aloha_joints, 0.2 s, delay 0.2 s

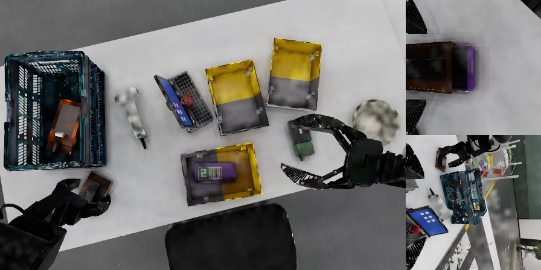R joints 20 -53 0 -126 -35 14 32, 388 -141 308, 49 80 -34, 85 -52 0, 76. L joints -65 58 -105 -81 -116 -31 9, 403 357 18, 20 -17 -97, 66 75 0, 89. Camera 384 24 853, 11 -2 -99, -25 -97 -1
[-1.130, 1.014, -1.824, -1.411, -2.024, -0.546, 0.154, 0.92, 0.351, -0.922, 0.004, -2.202, -0.617, 0.252, 0.555, 0.78]

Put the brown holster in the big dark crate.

[-1.117, 1.002, -1.824, -1.390, -2.018, -0.535, 0.151, 0.49, 0.351, -0.922, 0.004, -2.202, -0.617, 0.252, 0.555, 0.79]
